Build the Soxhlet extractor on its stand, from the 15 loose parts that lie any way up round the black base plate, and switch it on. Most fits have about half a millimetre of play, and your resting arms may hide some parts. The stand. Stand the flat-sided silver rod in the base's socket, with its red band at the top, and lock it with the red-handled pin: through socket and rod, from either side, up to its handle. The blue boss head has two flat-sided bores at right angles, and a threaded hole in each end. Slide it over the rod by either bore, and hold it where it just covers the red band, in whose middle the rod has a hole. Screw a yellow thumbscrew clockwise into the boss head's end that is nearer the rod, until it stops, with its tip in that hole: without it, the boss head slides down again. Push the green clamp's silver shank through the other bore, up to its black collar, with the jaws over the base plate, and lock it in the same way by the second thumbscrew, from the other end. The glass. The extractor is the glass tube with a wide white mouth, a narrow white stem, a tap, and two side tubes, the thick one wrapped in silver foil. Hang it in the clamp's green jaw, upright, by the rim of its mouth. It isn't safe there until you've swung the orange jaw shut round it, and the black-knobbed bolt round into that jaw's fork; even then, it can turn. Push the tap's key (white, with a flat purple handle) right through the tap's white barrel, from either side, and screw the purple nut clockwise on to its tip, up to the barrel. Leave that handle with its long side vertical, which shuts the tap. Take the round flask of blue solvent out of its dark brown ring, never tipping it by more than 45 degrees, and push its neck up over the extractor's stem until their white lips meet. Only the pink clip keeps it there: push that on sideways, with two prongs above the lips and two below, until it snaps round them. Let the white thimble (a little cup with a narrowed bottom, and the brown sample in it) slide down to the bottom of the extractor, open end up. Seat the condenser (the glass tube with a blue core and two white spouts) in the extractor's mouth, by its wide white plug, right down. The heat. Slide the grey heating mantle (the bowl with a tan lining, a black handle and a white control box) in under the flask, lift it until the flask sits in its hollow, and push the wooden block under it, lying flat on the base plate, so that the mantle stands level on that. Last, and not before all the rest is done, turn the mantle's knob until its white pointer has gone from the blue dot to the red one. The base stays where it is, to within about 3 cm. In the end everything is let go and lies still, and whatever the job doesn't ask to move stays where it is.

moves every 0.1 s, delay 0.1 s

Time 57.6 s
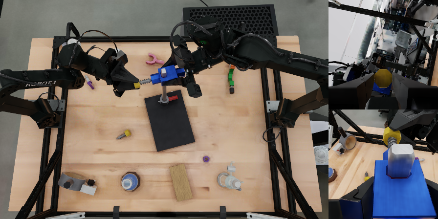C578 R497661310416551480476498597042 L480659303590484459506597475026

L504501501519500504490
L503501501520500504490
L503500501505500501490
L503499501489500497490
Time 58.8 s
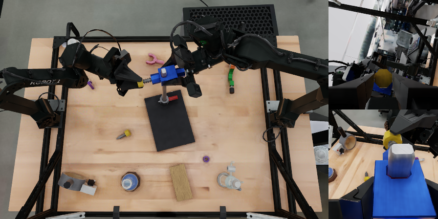C578 R497661311416551480476498597042 L483659304589482459507596472026

L504500501
L505499502
L505499501
L505500501
L505499501
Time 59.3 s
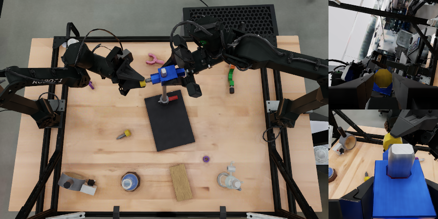C578 R497661311416551480476498597042 L485659304589482459507596472026

L505499502
L504500501
L502500501
hold
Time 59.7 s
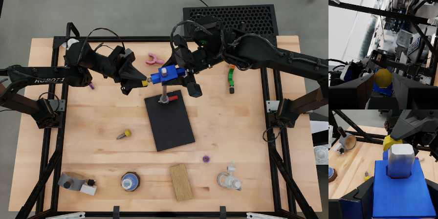C578 R497661311416551480476498597042 L486659305589482458507596472026

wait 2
L501500500500500500519
L501500500500500500519
L501500501500499500516
hold
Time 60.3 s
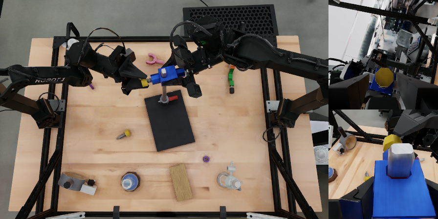C578 R497661310416551480476498597042 L486659305589482459507596472041

hold
hold
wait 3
L500500500499493502500
L500500501498485504500
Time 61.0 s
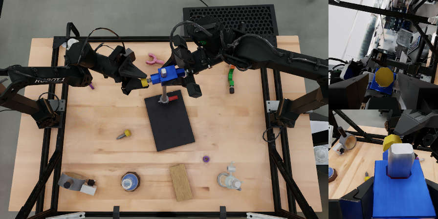C578 R497661310416551480476498597042 L486658305591482461507596472042

L500501502498480505500
L500501502499480505500
L500501502499480506500
L500501503498481506500
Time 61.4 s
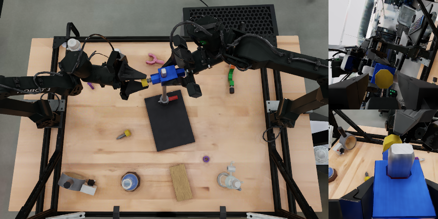C578 R497661310416551480476498597042 L486659305599489488507596473042

L500501503498481505500
L500501503498480505500
L499501503498480505500
L499501502498480506500
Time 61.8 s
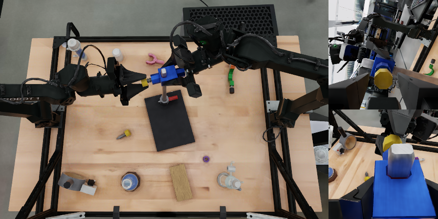C578 R497661310416551480476498597042 L486659306599496512507596472042

L499500502477489499500
L500500501455497491500
L500500501444501486500
L500500500445501486500
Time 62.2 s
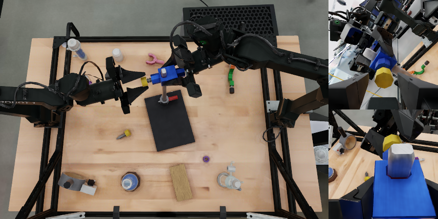C578 R497661310416551480476498597042 L486659306597500525518571431042

L500500500445501486500
L500500500445501487500
L500500501467500492500
L501501500489500497500
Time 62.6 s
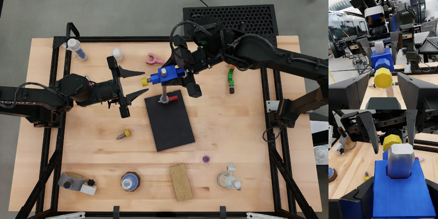C578 R497661310416551480476498597042 L486659307597501525525507404042

L500500500
hold
hold
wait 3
L500500500500500500460
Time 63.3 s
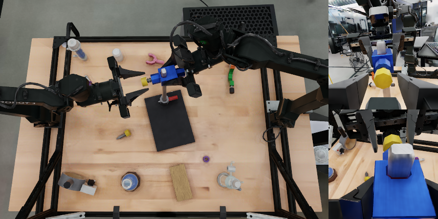C578 R497661310416551480476498597042 L486659307597500526525510404042

L500500500500500500460
L500500500500500500470
L500500500500500500473
L500500500500500500473
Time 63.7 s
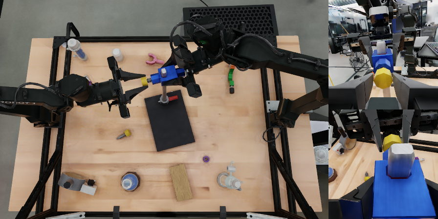C578 R497661310416551480476498597042 L486659307597500526526510404027

L500500500500500500473
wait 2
L501501500522500506490
L501501500545499512490
L501501501557499514490
L501501500556499514490
L501501500556499514490
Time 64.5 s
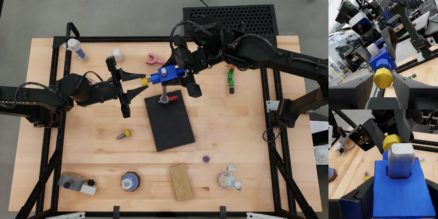C578 R497661311416551480476498597042 L486659307597500526520564426027

L501501500556499514490
L501501500556499514490
L501501501556499514490
L501501501556499514490
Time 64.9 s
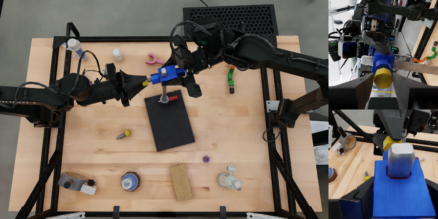C578 R497661311416551480476498597042 L487660306597500526500600504027

L501501500556499514490
L501501499556499514490
L500501500556499514490
L500501499556499514490
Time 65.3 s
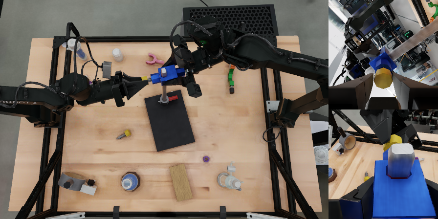C578 R497661311416551480476498597042 L487660307597499525482566573027

L500501500556499514490
L500501500556499514490
L501500500556499514490
L501501500556499514490
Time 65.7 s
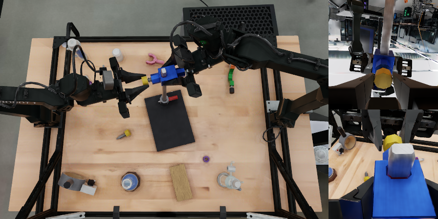C578 R497661310416551480476498597042 L487661307597499525475502597028

L500500500556499514490
L500501500556498514490
L500500500556498514490
L500501500556499514490
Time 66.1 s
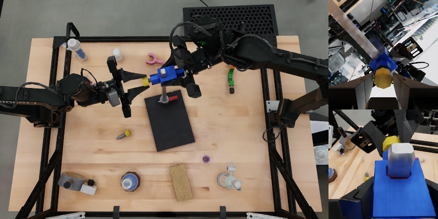C578 R497661310416551480475498597042 L487660307597500525484422561028

L500501500556499514490
L500501500556499514490
L499502500556498515490
L499501500556499515490
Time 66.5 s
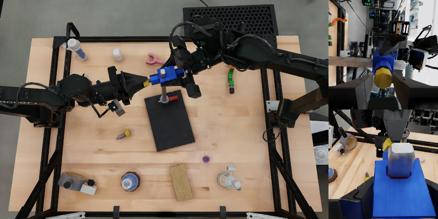C578 R496661310416550480475498597042 L487660308597500525503401487028

L499502500556499515490
L500502500556499514490
L500502500556499514490
R501500502 L499503500556499514490
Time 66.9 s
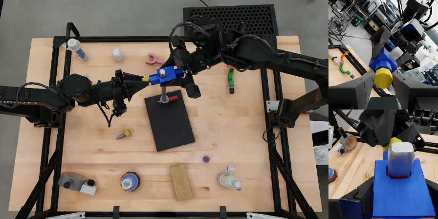C578 R496661310416550480475498597042 L487659307597500525520441422028

L499503500556499515490
R502499502 L499503500533499509490
L499502500511499503490
L499503500
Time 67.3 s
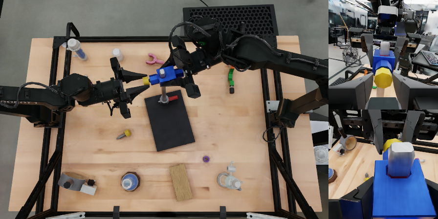C578 R496661310416550480475498597042 L487659307597500525525487404028

L499503500
L499502500
L499502500
L499502500
L499502500
L499502500
L499502500
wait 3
L499502500500500501514
L499502500500500501513
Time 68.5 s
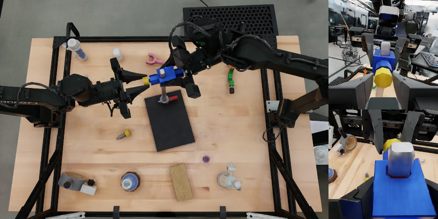C578 R496661310416550480475498597042 L487659307597500525525487404028

L499502500500500500511
hold
hold
hold
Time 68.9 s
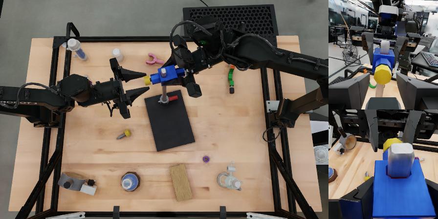C578 R497661310416551480476498597042 L487660307597500525525487404039

hold
L500500500478501495500
L499500500457501489500
L499500500445501486500
L499500500445501486500
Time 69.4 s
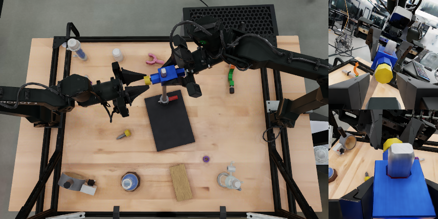C578 R497661311416551480476498597042 L487660307597501525522451416039

L499500499445501487500
L499500499445501487500
L499499499446501486500
L499499500446501486500
